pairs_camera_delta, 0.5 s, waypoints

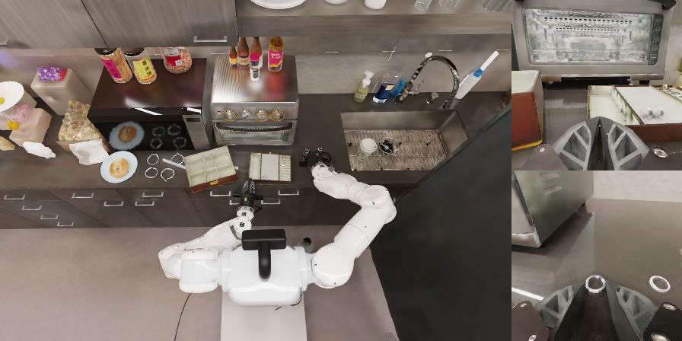R 274 -96 1453, -16 -54 82, 98 -17 8, 22. L -26 49 1358, 12 -85 52, 99 10 -7, 0. Camera 1253, -1 -47 -88

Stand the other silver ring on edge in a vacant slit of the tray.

R: position x=-1 y=-10 z=-19 rotation rx=+0.5 ry=+1.0 rz=-2.1 grip=-6 | L: position x=+0 y=+0 z=+0 rotation rx=+0.1 ry=+0.1 rz=-0.1
